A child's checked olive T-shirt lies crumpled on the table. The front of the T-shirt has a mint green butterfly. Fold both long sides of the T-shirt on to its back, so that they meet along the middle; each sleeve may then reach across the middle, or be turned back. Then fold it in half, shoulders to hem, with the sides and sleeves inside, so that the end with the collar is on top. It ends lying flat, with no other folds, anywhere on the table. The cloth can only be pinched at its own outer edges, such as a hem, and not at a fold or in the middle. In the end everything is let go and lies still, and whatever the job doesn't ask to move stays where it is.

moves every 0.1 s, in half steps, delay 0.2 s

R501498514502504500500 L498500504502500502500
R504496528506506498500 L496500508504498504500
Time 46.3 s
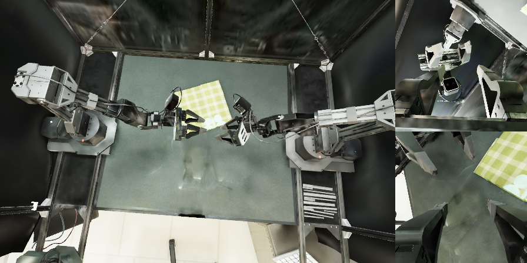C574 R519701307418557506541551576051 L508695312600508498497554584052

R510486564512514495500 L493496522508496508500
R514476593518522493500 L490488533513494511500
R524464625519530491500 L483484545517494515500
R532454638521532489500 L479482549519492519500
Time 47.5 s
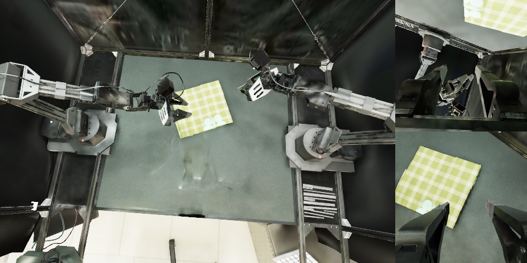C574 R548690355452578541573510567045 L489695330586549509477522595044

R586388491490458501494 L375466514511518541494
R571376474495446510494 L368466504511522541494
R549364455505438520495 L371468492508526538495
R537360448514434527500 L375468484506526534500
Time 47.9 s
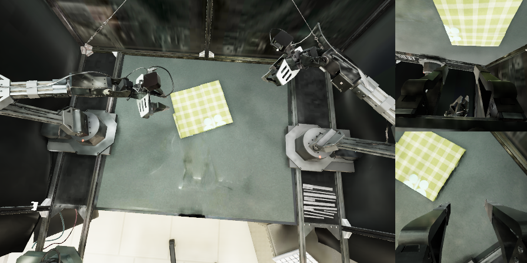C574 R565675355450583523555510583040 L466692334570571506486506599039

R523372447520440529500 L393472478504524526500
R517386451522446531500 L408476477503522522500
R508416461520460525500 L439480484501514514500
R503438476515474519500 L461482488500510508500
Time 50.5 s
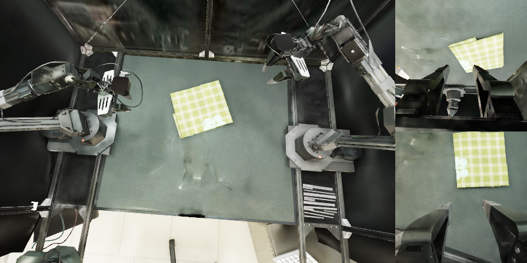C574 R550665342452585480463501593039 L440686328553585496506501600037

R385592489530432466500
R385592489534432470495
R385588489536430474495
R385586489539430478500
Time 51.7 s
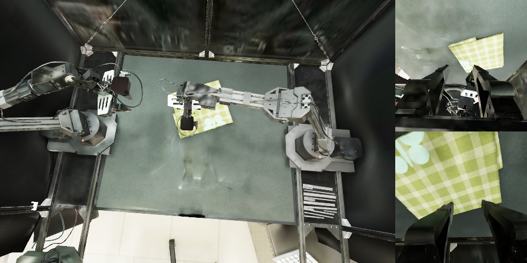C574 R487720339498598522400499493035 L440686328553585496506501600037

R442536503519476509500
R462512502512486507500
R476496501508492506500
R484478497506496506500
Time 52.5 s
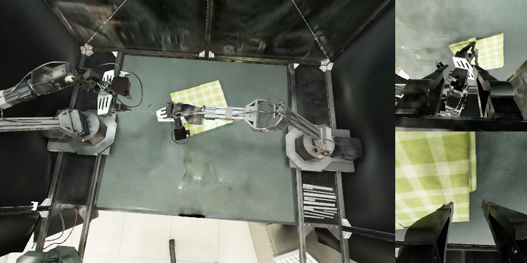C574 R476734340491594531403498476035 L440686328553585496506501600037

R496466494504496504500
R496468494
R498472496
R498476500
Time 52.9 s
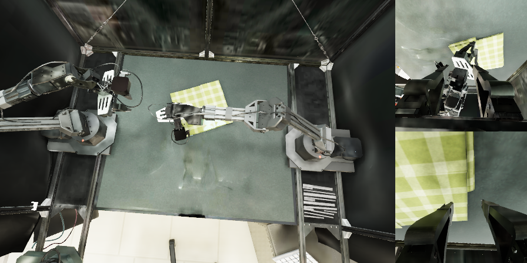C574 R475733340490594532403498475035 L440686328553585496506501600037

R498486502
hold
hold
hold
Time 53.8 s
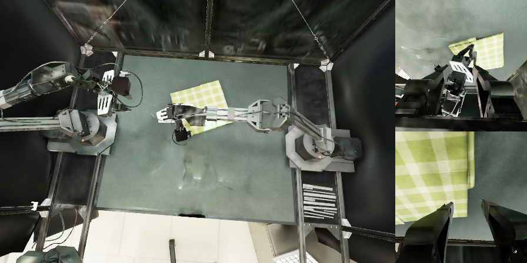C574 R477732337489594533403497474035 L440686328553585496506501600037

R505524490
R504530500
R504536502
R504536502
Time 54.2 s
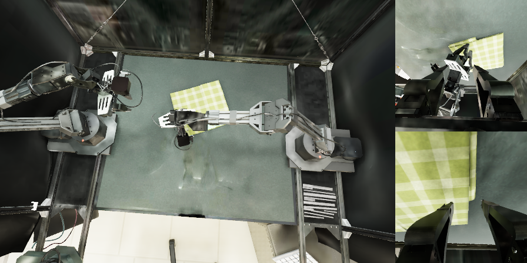C574 R477735334487594533404497473035 L440686328553585496506501600037

R506532502
R508530502
R508530502
R508528500
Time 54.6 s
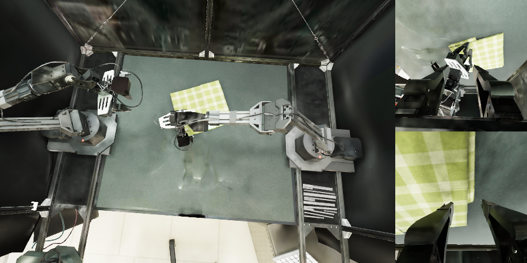C574 R477736334486593533404495473035 L440686328553585496506501600037

R508528502
R508528502
R508528502
R506522502500502496466
R506514502500502498465
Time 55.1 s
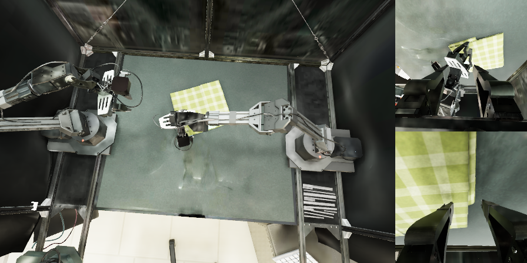C574 R477737334487594533404496473035 L440686328553585496506501600037

R502506502500502500480
R502504502500500500489
R502504500500500500489
R502502500500500500489
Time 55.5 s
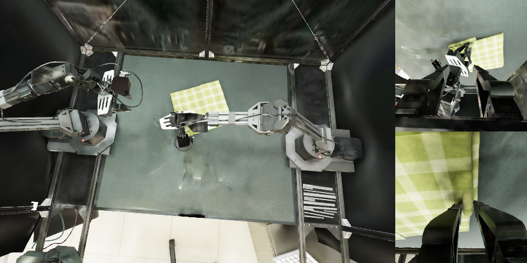C574 R478739334488594533404496474011 L440686328553585496506501600037

hold
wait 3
R498488498498502502508
R492472498496502506500
R494452498495500512500
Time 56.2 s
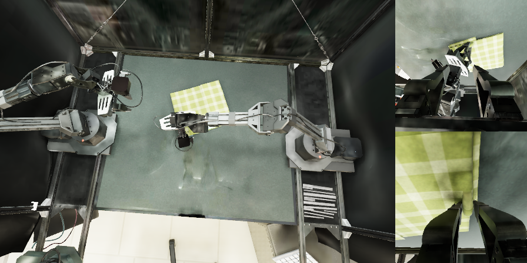C574 R478739334487593534404496474011 L440686328553585496506501600037

R496432498495500518500
R500410504495500522500
R509400509497500524500
R527402518496500526500
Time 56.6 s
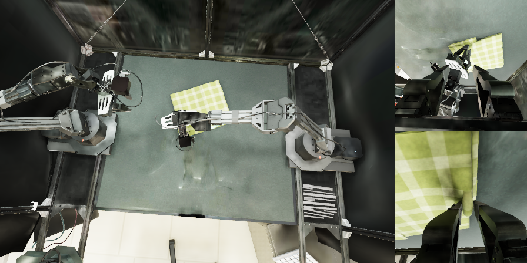C574 R479733333482594530404490474012 L440686328553585496506501600037

R537406522496500528500
R554418525496500526500
R562428526498500526500
R572446528498500526500
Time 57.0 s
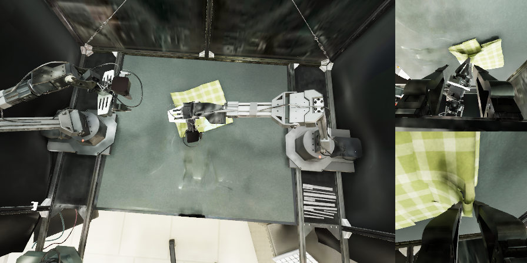C574 R486720335470592527406477475012 L440686328553585496506501600037

R576460527496500526500
R578482527495500524500
R578498527495500524500
R566520524497500522500
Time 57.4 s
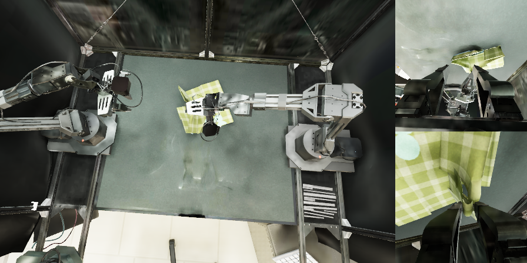C574 R500715339458588523410463476012 L440686328553585496506501600037

R553534521497502520500
R537544516497500514500
R527544512499500510500
R513526509500502506500
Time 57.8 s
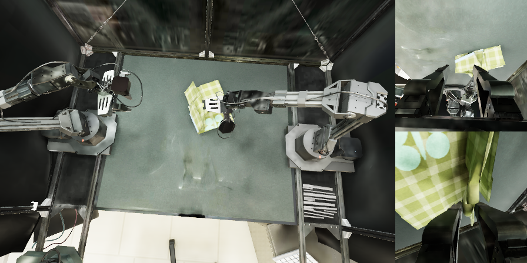C574 R511721342449583521415453476012 L440686329553585496506501600037

R502510506
R498504504
R496502504
R496502504
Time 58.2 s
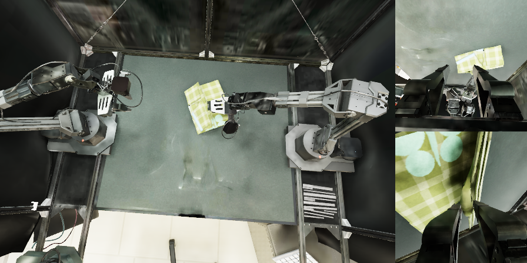C574 R513724342447582521416451477012 L440686329553585496506501600037

R496502504
R496502504
R498502504
R498502504
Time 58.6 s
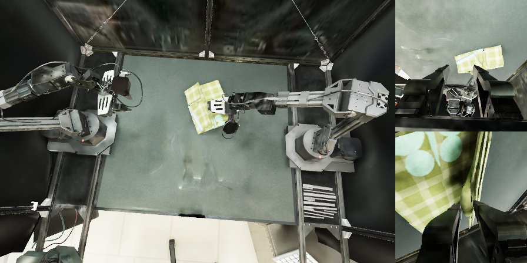C574 R513724343447582521416451477012 L440686329553585496506501600037

R496498502
R496498500
hold
R496498500
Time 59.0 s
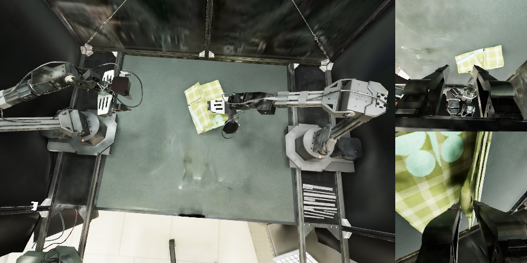C574 R513725343447582521416451477012 L440686329553585496506501600037

hold
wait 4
R500498500500500502525
R500500500500500500525
R500500500500500500515
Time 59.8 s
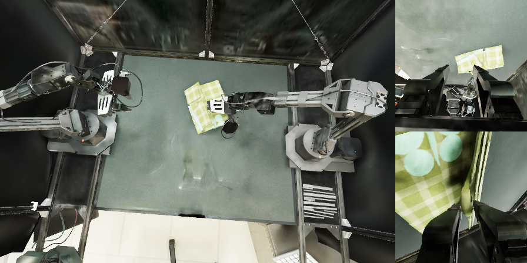C574 R513725343447582521416451477021 L440686329553585496506501600037

hold
hold
hold
hold
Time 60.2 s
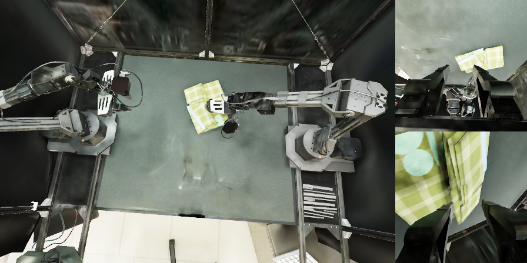C574 R513725343446582521416451477035 L440686329553585496506501600037

R508486502500500494500
R516472503501500488500
R534438506497510480500
R551404509492518474500
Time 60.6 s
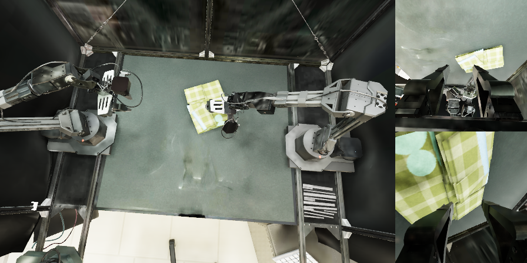C574 R515724343451584521414455477035 L440686329553585496506501600037

R572382506476538473500
R588370503462552474500
R598366500449568483500
R602368498443576491500
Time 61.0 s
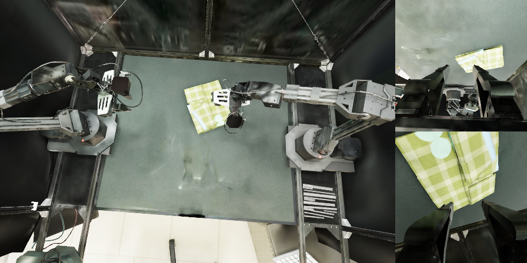C574 R526707344470594518405469501035 L440686329553585496506501600037

R602368494440580504500
R600370492439580514500
R598368492441582526500
R596368492444584533500
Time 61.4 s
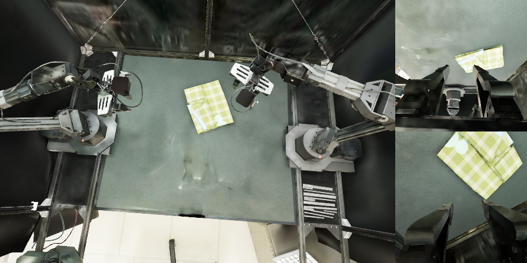C574 R544685344475597496420481556035 L440686329553585496506501600037

R594368492451584543500
R592370494457586549500
R582386495467580548500
R574402494473572548500
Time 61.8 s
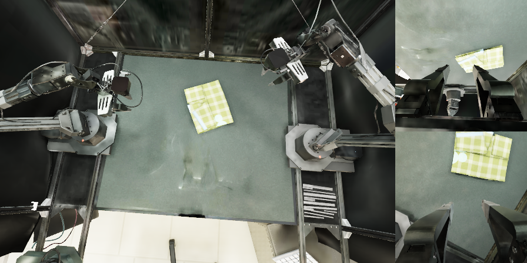C574 R562661344448585490466491594035 L440686329553585496506501600037

R550434493482550535500
R534456496488534527500
R512484495491514515500
R502498498492506506500
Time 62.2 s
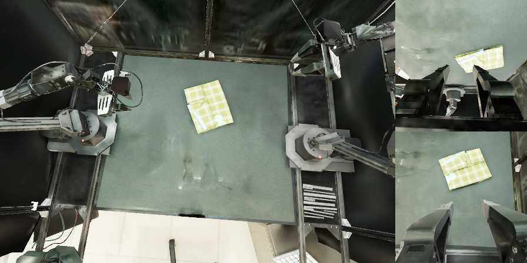C574 R573647343429570505504497600035 L440686329553585496506501600037

R496506500494500502500
R494508500494498502500
R494508500494498502500
R494508500
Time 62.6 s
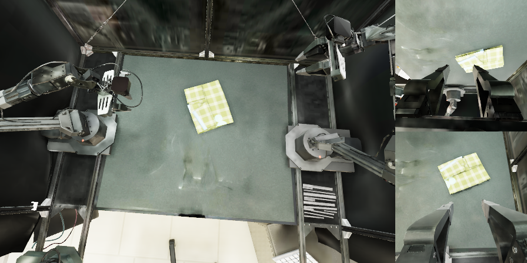C574 R573646343427568506507498600035 L440686329553585496506501600037

R496506500
R498504502
hold
hold
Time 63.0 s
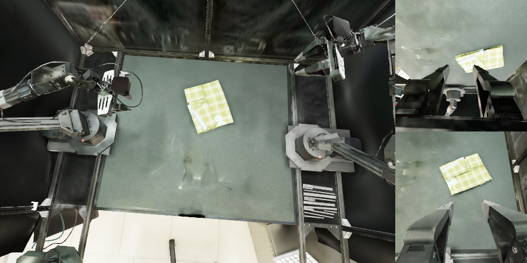C574 R573646343427568505507500600035 L440686329553585496506501600037

hold
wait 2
L512506507500498502500
L525514513500496502500
L556530529498490504500
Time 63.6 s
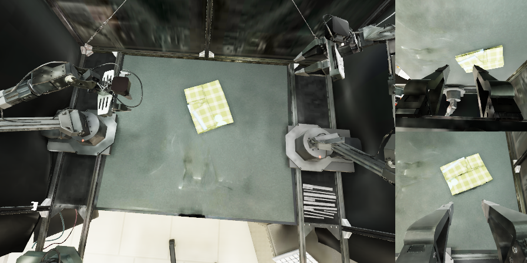C574 R573646343426568504506501600035 L441687329552585496506501600037

L583542541498486504500
L610556555498482506495
L626564565500480506495
L636568568500480506500
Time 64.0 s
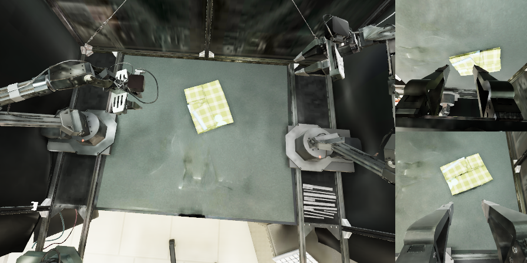C574 R573646343426568504506501600035 L453695335549587499498503600035

L638568568498480506500
L638566570498480506500
L636566570498480504500
L626562565500482502500
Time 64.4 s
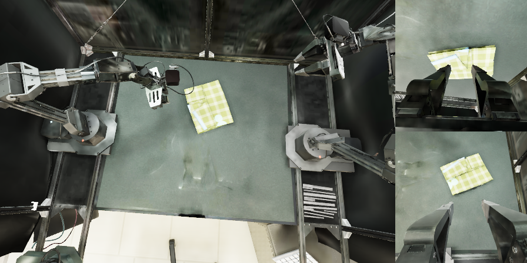C574 R573646343426568504506501600035 L477709347542591503484505599032

L618560559500484502500
L591552545502490500500
L568544534502494498500
L543526521
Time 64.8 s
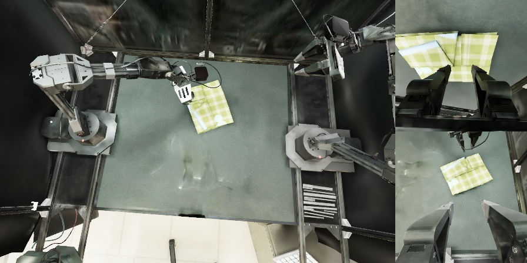C574 R573646343426568504506501600035 L497724357538592505474505596032

L525510513
L514492507504498496500
L510480505504498494500
L508476506504500494500
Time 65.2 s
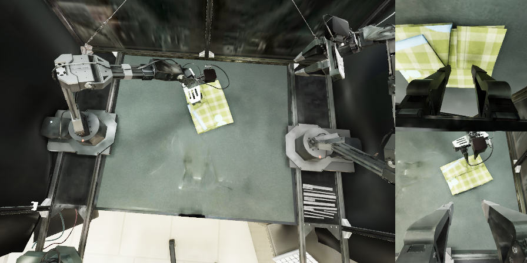C574 R573646343426568504506501600035 L502731359537593505472505596032

L506478504
L506478504
L506476504
L506478504
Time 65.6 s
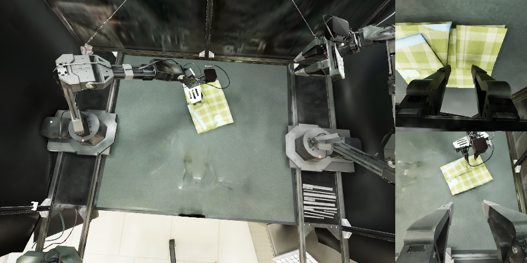C574 R573646343426568504506501600035 L502731359537593506472505596032

L504478502
L504482502
L502490500
L502496500
hold
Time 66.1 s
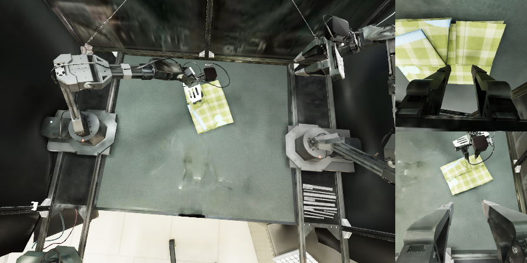C574 R573646343426568504506501600035 L503728359539592507472505596032

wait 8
L504522496
L509544491
L506554492
L498562492
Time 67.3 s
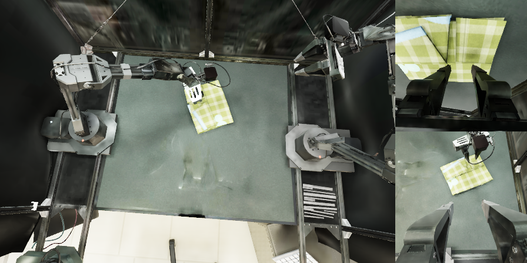C574 R573646343426568504506501600035 L504728359541591508473504596032

L490552495496500506500
L488544495496500506500
L486536495496500506500
L486532497496498506500
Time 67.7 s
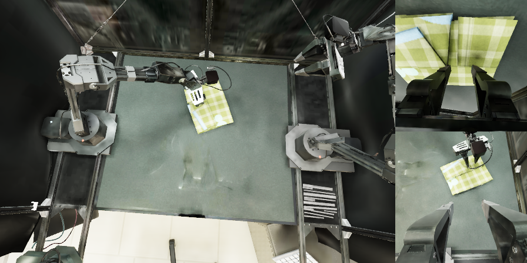C574 R573646343426568504506501600035 L506733359542590508473504596032

L486530497496498508500
L486528497498500508500
L486526497498500506500
L488524497498498506500
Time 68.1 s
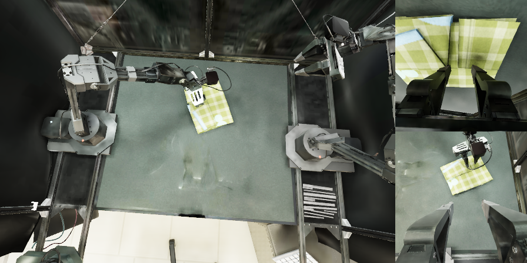C574 R573646343426568504506501600035 L506734359542591507473504596032

L488520497498498504469
L492514498498500504469
L496508498498500502483
L498504500500500500490
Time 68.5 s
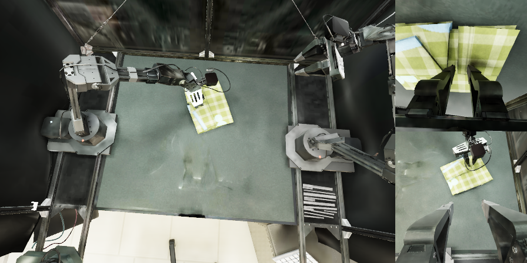C574 R573646343426568504506501600035 L504737358540592507473505596011

L500502500500500500490
L498502500500500500490
hold
hold
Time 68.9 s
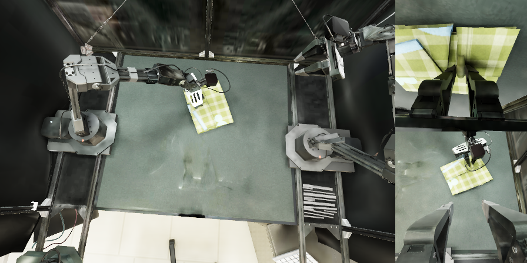C574 R573646343426568504506501600035 L504737358540592507472505596011

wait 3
L500490500500500498490
L498482500498500496490
L494460500497502488490
L490436501499502482490
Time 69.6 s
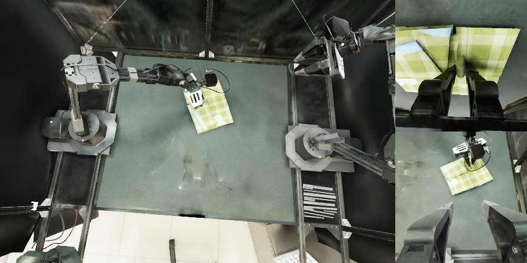C574 R573646343426568504506501600035 L504737358540592506473505596011

L490402505502500472490
L490382503504500466490
L490370503508502461490
L490366503510502459490
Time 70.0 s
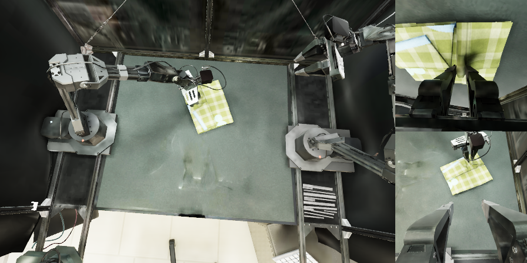C574 R573646343426568504506501600035 L502725357551586505477508597011

L492368504509502457490
L496370506509504457490
L501374510510502459490
L503376510508502459490
